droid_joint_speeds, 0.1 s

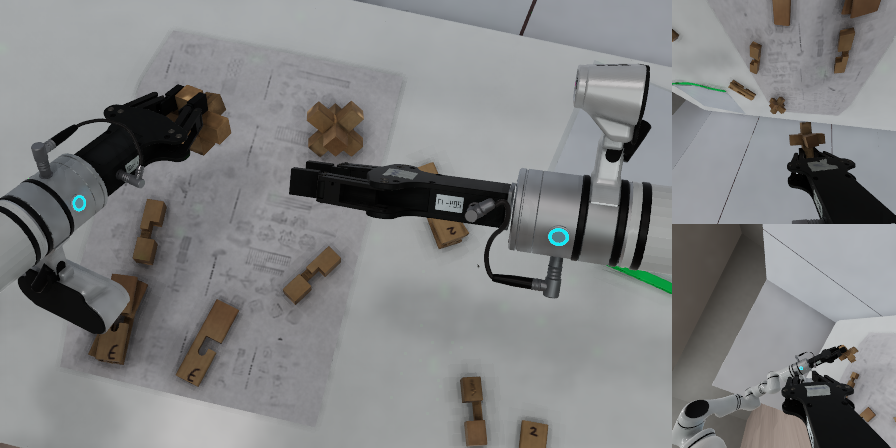R joints 45 103 -85 -62 112 82 -19, 359 51 362, -5 98 -17, 51 -12 -85, 30. L joints -3 -90 -63 -100 -18 17 317, 462 212 186, 84 -32 -43, 21 94 -28, 19. Camera 157 -17 949, 28 7 -96, 26 -97 0

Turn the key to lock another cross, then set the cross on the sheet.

[0.00, 0.00, 0.00, 0.00, 0.00, 0.00, 0.00, 0.51, -0.33, -0.29, -0.05, 0.08, 0.52, 0.78, 0.19, 1.00]
